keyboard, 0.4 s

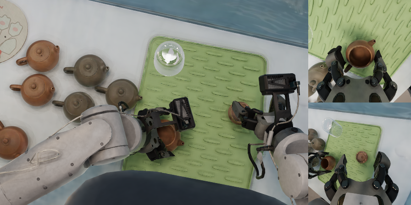R 221 917 208, -24 69 69, 97 23 11, 86. L 25 989 147, 48 87 14, 27 1 -96, 89. Camera 1012, 0 97 22, 100 0 0

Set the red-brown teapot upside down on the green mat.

R> a1 z19 L> r5 s1 x45
